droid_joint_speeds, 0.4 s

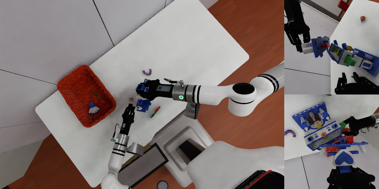R joints 53 87 49 113 27 -52 83, 443 35 273, 63 57 -53, -38 82 43, 30. L joints -4 -118 -110 -73 -85 69 -25, 414 122 125, 58 -75 -33, -51 -1 -86, 26. Camera 381 80 825, 8 -6 -100, -61 -79 0

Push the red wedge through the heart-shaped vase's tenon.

[0.28, -0.04, -0.20, 0.09, -0.13, -0.31, -0.23, 1.00, 0.03, 0.11, 0.20, 0.01, -0.16, -0.14, 0.00, 0.55]
